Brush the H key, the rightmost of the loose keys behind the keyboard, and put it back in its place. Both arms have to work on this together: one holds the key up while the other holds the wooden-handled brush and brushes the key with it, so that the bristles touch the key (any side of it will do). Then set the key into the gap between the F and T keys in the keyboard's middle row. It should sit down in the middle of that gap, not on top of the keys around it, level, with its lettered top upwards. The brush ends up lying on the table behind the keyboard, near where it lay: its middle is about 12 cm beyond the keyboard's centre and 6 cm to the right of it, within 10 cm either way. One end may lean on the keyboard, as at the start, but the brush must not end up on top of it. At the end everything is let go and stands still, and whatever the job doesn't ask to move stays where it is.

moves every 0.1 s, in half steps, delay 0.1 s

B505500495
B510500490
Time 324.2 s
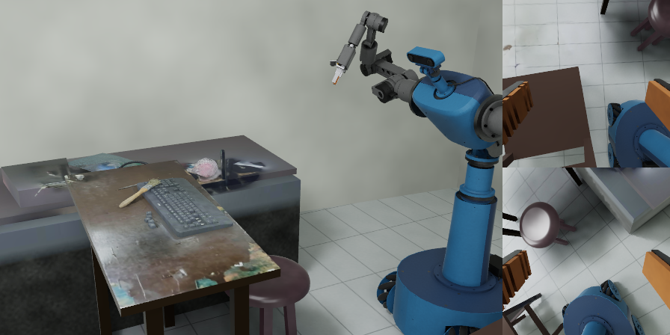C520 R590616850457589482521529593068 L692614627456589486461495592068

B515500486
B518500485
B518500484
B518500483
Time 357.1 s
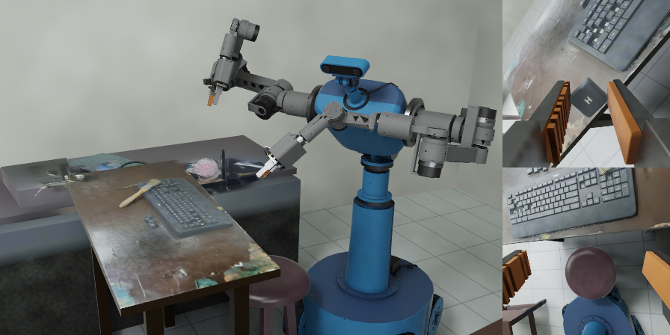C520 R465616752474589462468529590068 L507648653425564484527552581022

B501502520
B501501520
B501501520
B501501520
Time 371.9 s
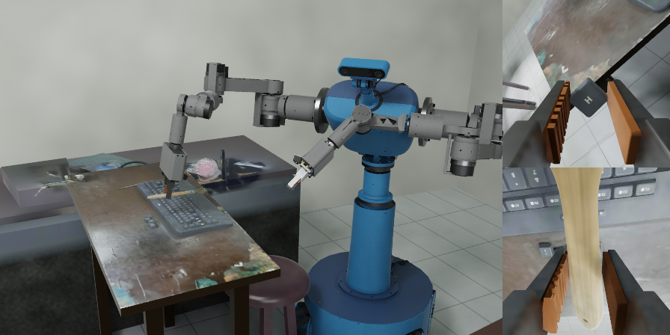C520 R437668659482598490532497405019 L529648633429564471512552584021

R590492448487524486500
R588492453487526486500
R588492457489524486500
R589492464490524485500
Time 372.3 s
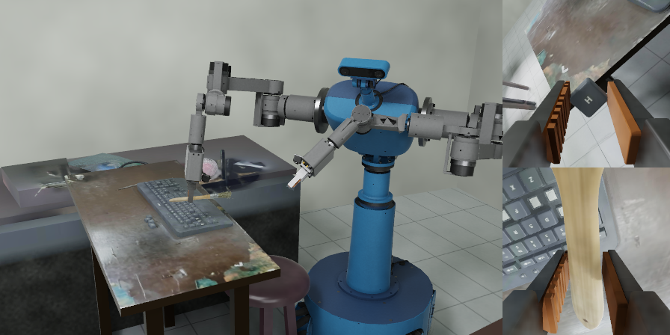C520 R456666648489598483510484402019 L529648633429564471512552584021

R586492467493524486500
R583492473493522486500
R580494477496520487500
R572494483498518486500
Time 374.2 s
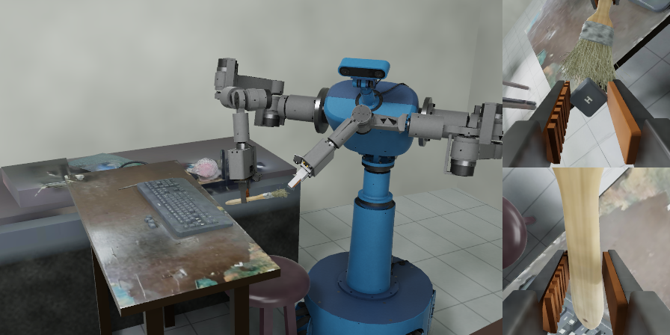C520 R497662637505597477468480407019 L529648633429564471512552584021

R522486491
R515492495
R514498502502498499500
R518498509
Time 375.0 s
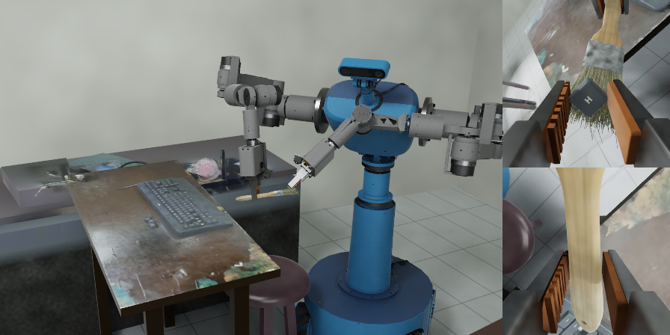C520 R504660638506598479469482407019 L529648633429564471512552584021

R495488489
R496486487
R502496499
R508506512
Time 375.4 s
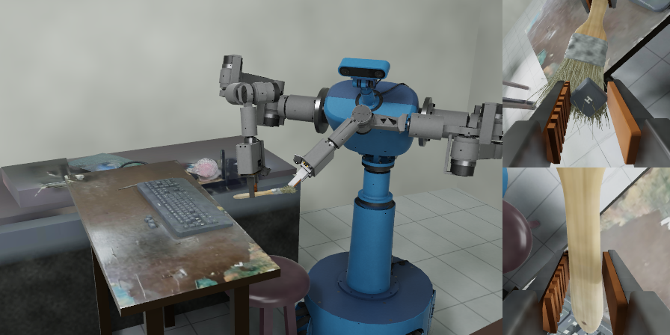C520 R503658636506598479469482407019 L529648633429564471512552584021

R503506510
R500506509
R501508511
R499508507
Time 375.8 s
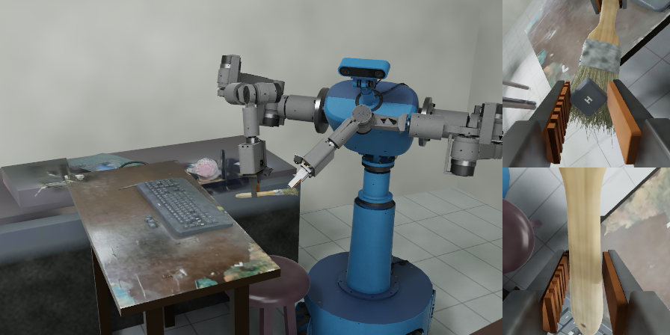C520 R504659639506598479469482407019 L529648633429564471512552584021

R493506503
R489504501
R488502499
R489502501
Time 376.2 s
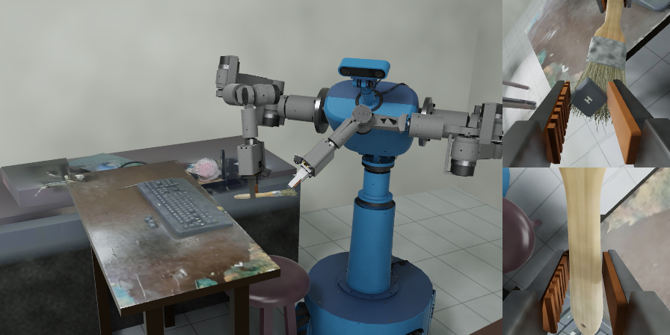C520 R503660639506598479469482407019 L529648633429564471512552584021

R491504500
R491504500
R493502499
R493502499
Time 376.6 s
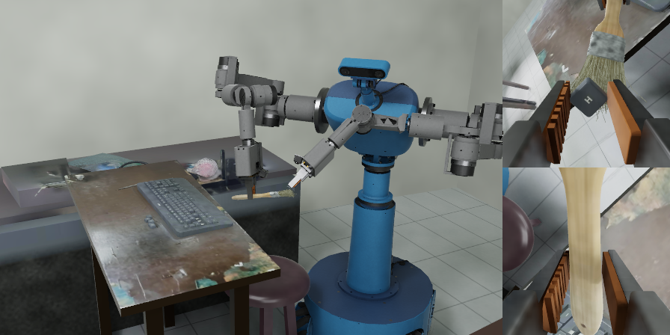C520 R501661639506598479469482407019 L529648633429564471512552584021

R494502501
R494502501
R496502500
R496500500
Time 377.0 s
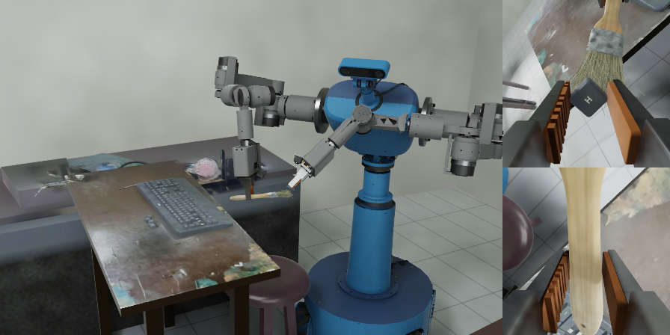C520 R500661639506598479469482407019 L529648633429564471512552584021

R496500500
R496502500
R496502500
R496502500
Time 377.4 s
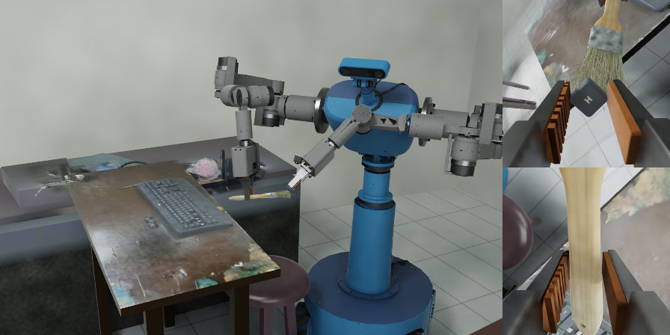C520 R499661639506598479469482407019 L529648633429564471512552584021

R496502500
R496502500
R495502498
R496500500
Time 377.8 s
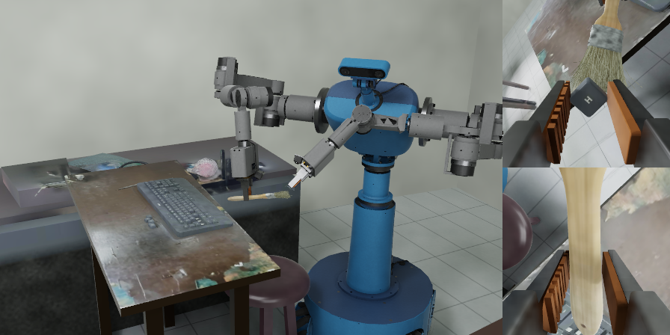C520 R498662639506598479469482407019 L529648633429564471512552584021

R498500501
hold
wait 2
R497500499
R491502500501498502500
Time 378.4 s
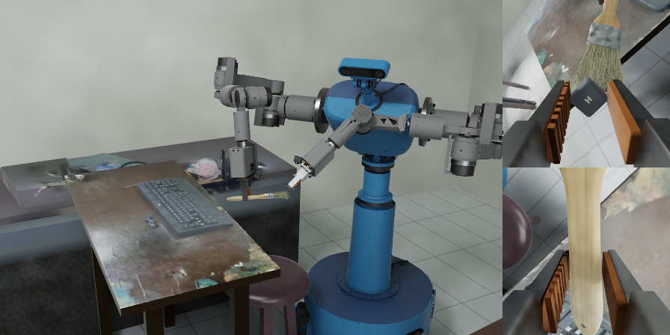C520 R497662639506598479469482407019 L529648633429564471512552584021

R483502501500494504500
R476504500499490507500
R468506502501488506500
R461508506501486506500
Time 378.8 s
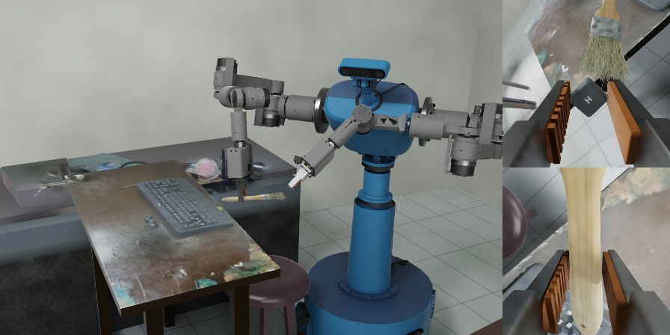C520 R493662639504598479476480405019 L529648633429564471512552584021

R452508507500484509500
R446510508501482511500
R441510511502482513500
R436512515504480513500
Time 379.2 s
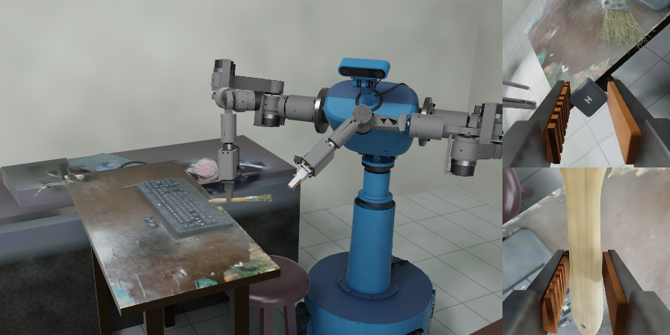C520 R483664641499598479491479403019 L529648633429564471512552584021

R433514517504476513500
R428514521506474513500
R424514525507474514500
R423516528507474514500
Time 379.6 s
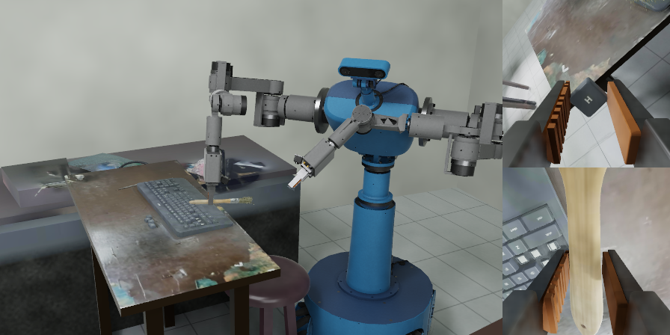C520 R468667645493598482513483402019 L529648633429564471512552584021

R422516531510474515500
R420516536511472515500
R421518542513470514500
R420518545515472513500
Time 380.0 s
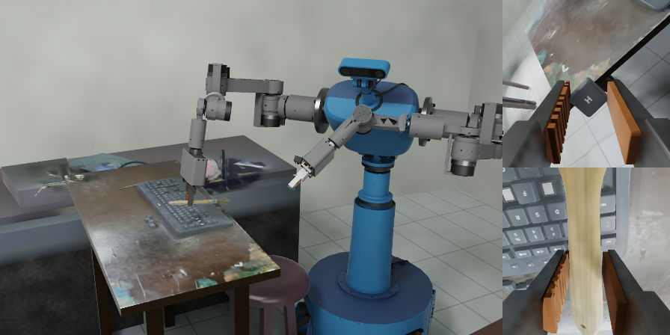C520 R450671652485598487537493407019 L529648633429564471512552584021

R421516549517472512500
R423514552517472512500
R427514555519472511500
R427516557520472508500
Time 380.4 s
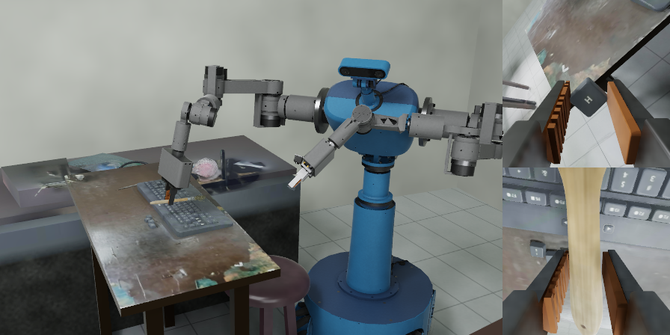C520 R433674663478597495558509419019 L529648633429564471512552584021

R433514559520472508500
R435512560520474508500
R438512561520474506500
R443510561520476504500
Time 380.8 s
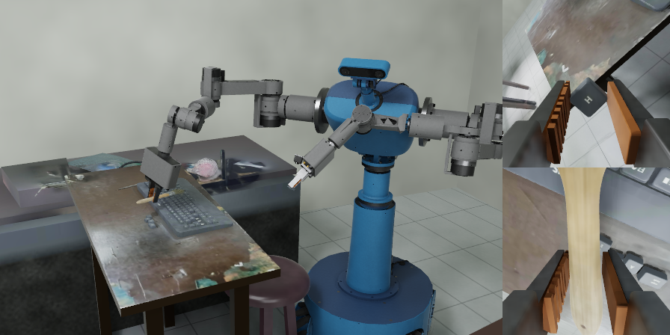C520 R418677676472596504573525437019 L529648633429564471512552584021

R449508560520478504500
R454508557519480502500
R457506554518482500500
R462504549518482500500
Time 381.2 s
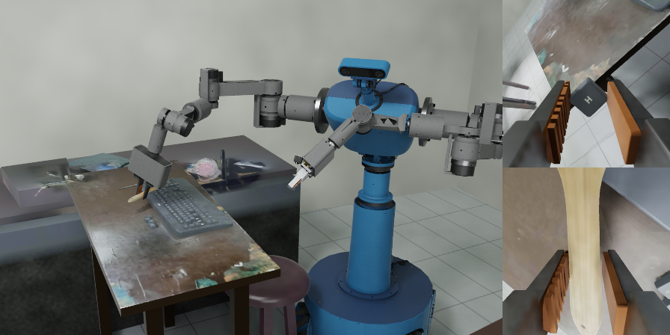C520 R407679688468594513582534455019 L529648633429564471512552584021

R468504544516484501500
R473504542513488500500
R479502535511490499500
R483502526508492498500
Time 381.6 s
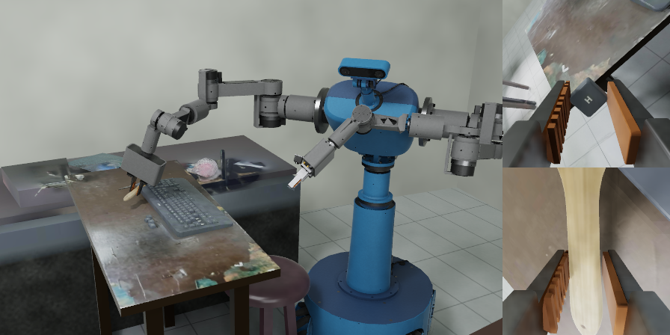C520 R401679697466592520587539469019 L529648633429564471512552584021

R487502519506494499500
R493500512
R498500505
hold
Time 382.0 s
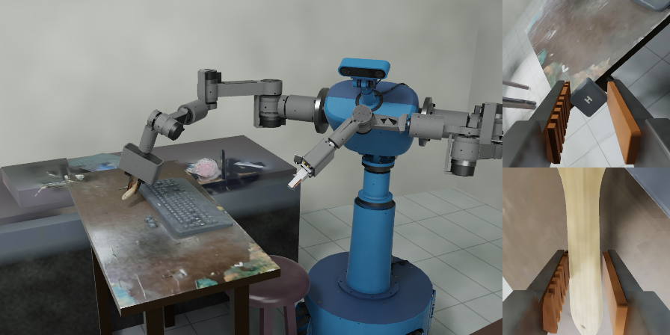C520 R398679701466591522588540474019 L529648633429564471512552584021

hold
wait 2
R500508500
R500514500502498499500
R500514500
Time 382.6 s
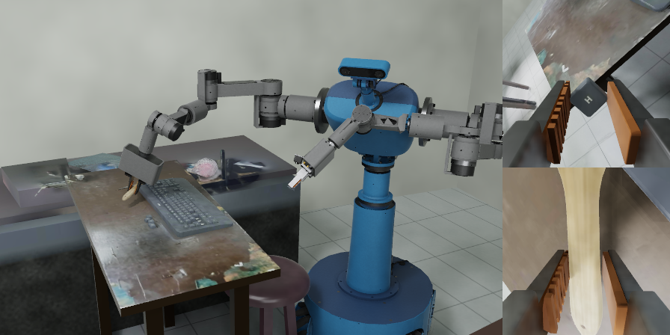C520 R398681702466591522588539474019 L529648633429564471512552584021

R500512500
R500512500
R500512500
R500508500
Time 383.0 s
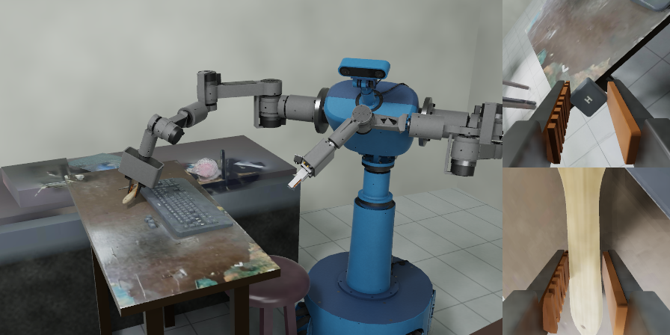C520 R398683702466591523588539475019 L529648633429564471512552584021

R500506500
R500508500
R500508500
R500506500
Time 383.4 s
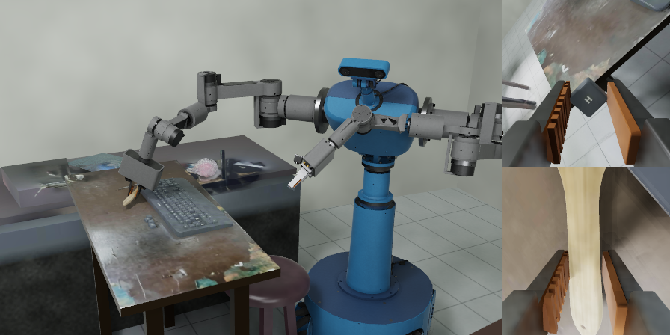C520 R398685702466591523588539475019 L529648633429564471512552584021

R500506500
R500506500
R500506500
R500504500
